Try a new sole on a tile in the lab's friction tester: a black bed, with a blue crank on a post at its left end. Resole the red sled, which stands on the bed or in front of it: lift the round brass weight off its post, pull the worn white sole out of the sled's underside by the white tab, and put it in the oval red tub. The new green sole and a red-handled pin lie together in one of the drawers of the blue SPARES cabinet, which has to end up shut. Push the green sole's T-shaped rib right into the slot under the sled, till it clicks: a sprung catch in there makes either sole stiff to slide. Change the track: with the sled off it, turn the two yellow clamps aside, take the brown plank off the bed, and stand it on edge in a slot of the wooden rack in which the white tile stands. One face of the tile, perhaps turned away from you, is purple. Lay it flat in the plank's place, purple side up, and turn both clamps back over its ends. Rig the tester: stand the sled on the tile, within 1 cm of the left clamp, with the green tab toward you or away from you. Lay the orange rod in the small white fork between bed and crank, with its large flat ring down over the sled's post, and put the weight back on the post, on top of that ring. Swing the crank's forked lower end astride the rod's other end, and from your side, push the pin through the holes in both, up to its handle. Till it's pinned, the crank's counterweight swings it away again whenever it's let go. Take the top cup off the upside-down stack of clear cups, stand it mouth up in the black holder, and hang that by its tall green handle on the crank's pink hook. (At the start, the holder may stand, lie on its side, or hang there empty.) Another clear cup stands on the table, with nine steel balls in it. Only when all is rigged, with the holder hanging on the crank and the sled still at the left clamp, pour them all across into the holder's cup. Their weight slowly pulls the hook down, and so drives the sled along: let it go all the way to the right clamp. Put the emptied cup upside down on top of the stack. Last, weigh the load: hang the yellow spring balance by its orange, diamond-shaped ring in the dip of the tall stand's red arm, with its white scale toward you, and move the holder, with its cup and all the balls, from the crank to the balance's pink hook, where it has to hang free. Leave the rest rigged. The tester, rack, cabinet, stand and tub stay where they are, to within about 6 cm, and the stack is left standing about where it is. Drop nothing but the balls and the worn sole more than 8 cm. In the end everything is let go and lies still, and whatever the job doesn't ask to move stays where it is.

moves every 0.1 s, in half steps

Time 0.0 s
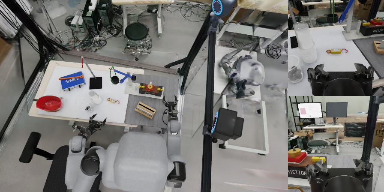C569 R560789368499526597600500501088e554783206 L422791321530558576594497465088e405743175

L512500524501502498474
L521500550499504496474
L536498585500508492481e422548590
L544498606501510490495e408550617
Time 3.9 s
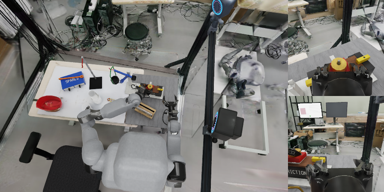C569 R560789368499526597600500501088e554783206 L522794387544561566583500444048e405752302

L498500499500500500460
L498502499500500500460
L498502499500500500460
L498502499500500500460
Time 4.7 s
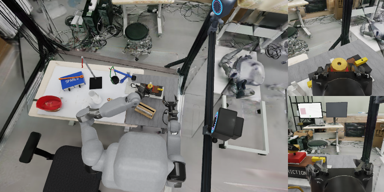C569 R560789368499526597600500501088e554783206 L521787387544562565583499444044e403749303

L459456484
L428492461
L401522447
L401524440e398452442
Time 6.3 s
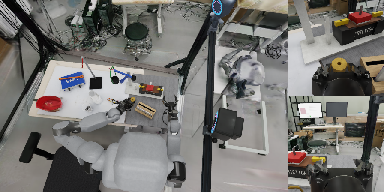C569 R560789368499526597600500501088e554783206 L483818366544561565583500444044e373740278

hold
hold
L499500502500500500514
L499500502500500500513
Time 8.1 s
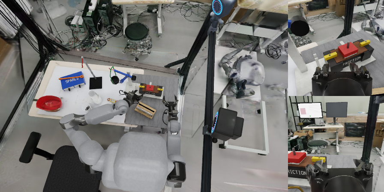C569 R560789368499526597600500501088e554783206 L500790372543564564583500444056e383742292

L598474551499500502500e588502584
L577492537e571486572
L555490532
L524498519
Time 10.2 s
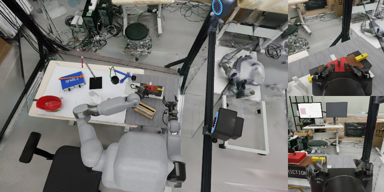C569 R560789368499526597600500501088e554783206 L521791385542565564583500444023e401740309

L513518520
L505508505
hold
L504500499
L504500499
L505500497
L505500497
L505500497
L505498497
L505498497
L505500497
L505500497
L505498497
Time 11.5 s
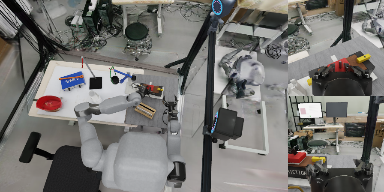C569 R560789368499526597600500501088e554783206 L521793387541565564583501445023e403739311

R500500500500500500481 L505500497501502498478
R500500500500500500481 L505500497501502498478
R500500500500500500486 L501500498500500500486
L501502498499500502493
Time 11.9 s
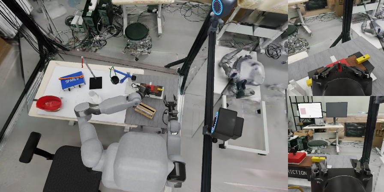C569 R560789368499526597600500501069e554783206 L522793387542564564583501445008e403738311

L501502498500500500493
L501502498500500500493
L503500497
L501478496
L501456496
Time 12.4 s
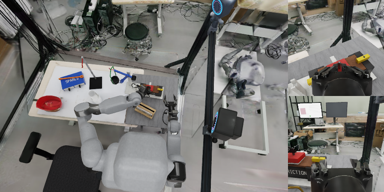C569 R560789368499526597600500501069e555782205 L521791387541565563583501445008e402737311

R472498490502486501500e560484486 L499444483503522505493
R443496480504472501500e590474478 L495448467508540509493e446416505
R414496467506454500500 L482468455511552513493e432400499
R385492459508442502500 L481484444512560516493
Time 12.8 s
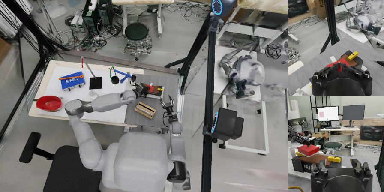C569 R545787363475521594597501526069e569778202 L520784379555565552563509422008e393723311

R386496455506440502500 L477494441510562517493
R388496455508442502500 L477496443510560517493
R414496467506454502500 L482494460509546513493e480426498
R436500476504466501500 L485494473505532510493e491436502
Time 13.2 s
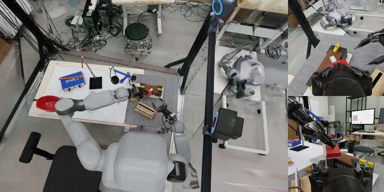C569 R525786355442517580581500559069e580774205 L517783367565569532528518406008e386710309

R468500489502482501500 L491496489504516507493
R490504497 L496498501
hold
hold
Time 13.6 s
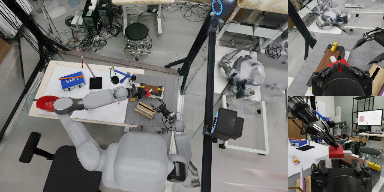C569 R522786354438516577578500563069e582774207 L516783367565570530524520405008e386707309

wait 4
R485502515500500500493
R471504529498500501493
R464502538497500503495
R466504540
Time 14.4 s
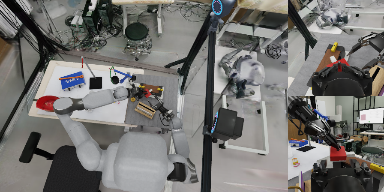C569 R517786359437517576577502564063e580777213 L516783367565570531524520405008e386707309

R473506536
R476508533
R488504519
R496502507
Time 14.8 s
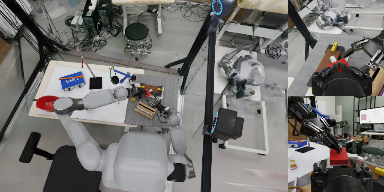C569 R512787364437517576577502564063e577779218 L516783367565570531524520405008e386707309

hold
hold
R502500501500500500460
R502500501500500500460
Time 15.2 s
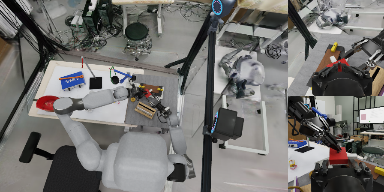C569 R513788364437517576577502563052e577779218 L516783367565570530523520405008e386707309

R500498500500500500460
R500498500500500500460
R500500500500500500460
R500500500500500500460
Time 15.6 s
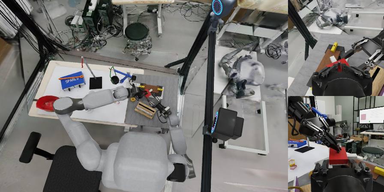C569 R513788364437517576577502563052e577779218 L516783367565570530523520405008e386707309

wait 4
L500500500500500500520
L500498500500500500520
L500500500500500500517
L498502499498500499505
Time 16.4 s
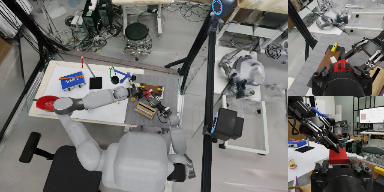C569 R513788364437517576577502563052e577779218 L516783367565570531523520405027e386707309

hold
hold
L498502501
L501480498
L505458495499496502500
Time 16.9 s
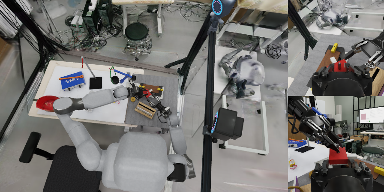C569 R513788364437517576577502563052e577779218 L516781367565570530524519405027e387706310

L520460510500476506500
L531478523497458512500e558494544
L542498514494456513500e587474560
L535506523496456515500
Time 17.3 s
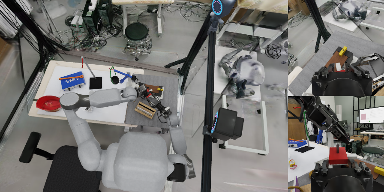C569 R513788364437517576577502563052e577779218 L521777372548575545550519416027e397703317

L523508521496464513500
L520506516497474510500e572472533
L509506511498488506500e539470517
L502500509
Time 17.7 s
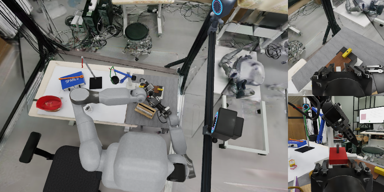C569 R513788364437517576577502563052e577779218 L525778374536578550561520424027e410700323

L495502505
L496502501
L496502501
L496502501
L496502501
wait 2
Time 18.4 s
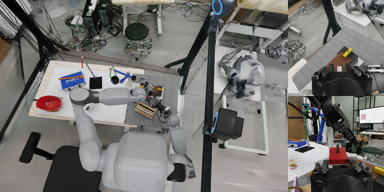C569 R513788364437517576577502563052e577779218 L525778375536579550561521424027e410700324

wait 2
L499520504496498505500
L500542506493496509500
L502550507493496509500
L499550504493498509500e536476512
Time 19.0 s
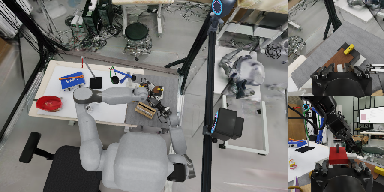C569 R513788364437517576577502563052e577779218 L524785376531582548562521424027e414701325

L497542503e531462509
L497528510
L496516505
L502506499e506492502
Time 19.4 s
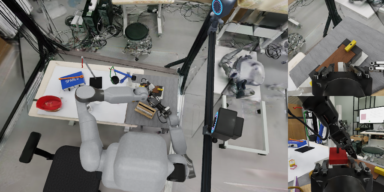C569 R513788364437517576577502563052e577779218 L523790377529583548562522424027e417697326

L505504495e506492502
L505500497
L505500497
L505500497
L505500497
L505500497
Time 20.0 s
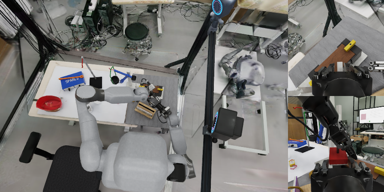C569 R513788364437517576577502563052e577779218 L524790377529583547562522424027e418696326

hold
hold
hold
L500500500500500500473
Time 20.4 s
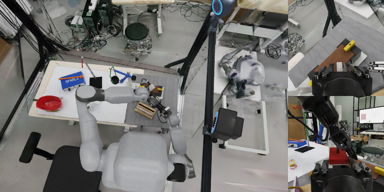C569 R513788364437517576577502563052e577779218 L524790377529583547562521424022e418696326

L500500500500500500473
L500500500500500500483
L500500500500500500486
L500500500500500500485
L500500500500500500485
L505500505
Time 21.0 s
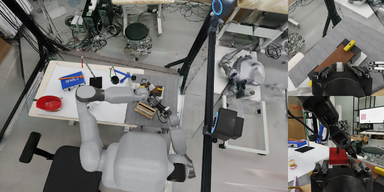C569 R513788364437517576577502563052e577779218 L524790377529583547562521424015e418695326

L510500509
L515500513e530468504
R494498498 L518500518e536456504
R492496498 L526496526
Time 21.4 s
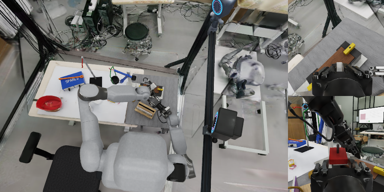C569 R513788364437517576577502563052e577779218 L527790379529583547562521424016e423691327

R496498499 L529498529
L533500528
R504502501 L533500530e551480504
R504502501 L533502528e551476502
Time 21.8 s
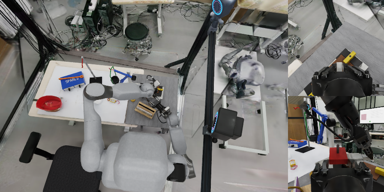C569 R512787364437517576577502564052e577779218 L534791384530583547561521424016e431689328

L528498533
L515498521
L502500509
hold
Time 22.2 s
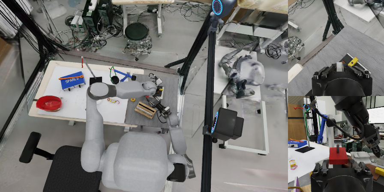C569 R512787364437517576577502564052e577779218 L537790388529583547562521424016e436687328

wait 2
L498476499
L500448500
L494406500502502499490
L483386495504506499490
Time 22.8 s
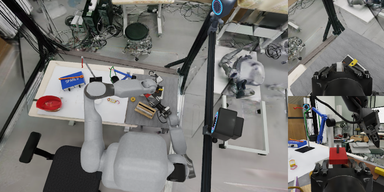C569 R513788364437517576577502564052e577779218 L536779387529583547561522424016e432681326

L441414481507518504490e432416468
L408450465509530507490e406422457
L377484458509534511490
L377492457509536511490
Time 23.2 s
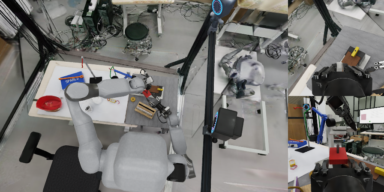C569 R513788364437517576577502564052e577779218 L518769382535582546542530414015e414668318

L379494457509536511490
L378492463509536513490e406452427
L376490469509534513490e418450422
L372488476510534515490
